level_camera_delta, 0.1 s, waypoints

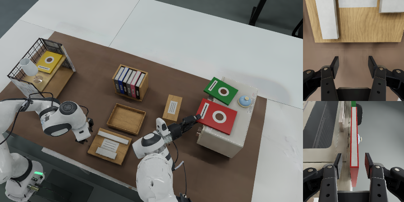R 226 979 466, 87 0 49, 0 -100 0, 41. L -354 1155 446, -1 100 3, -35 2 -94, 59. Camera 1189, 0 87 50, 100 0 0

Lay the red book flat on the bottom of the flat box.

R500500500500500499501 L507515491497499499501
